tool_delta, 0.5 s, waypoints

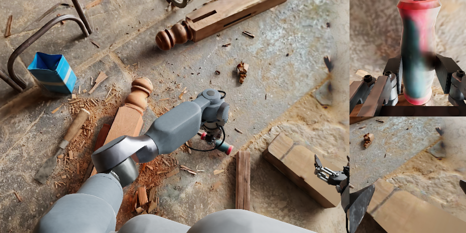R 502 952 202, 4 57 82, 100 -1 -4, 101. L 165 1170 300, 19 97 -17, 54 5 84, 36. Camera 1199, 0 94 33, 100 0 0

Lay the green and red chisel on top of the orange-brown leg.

L583414404515502561464
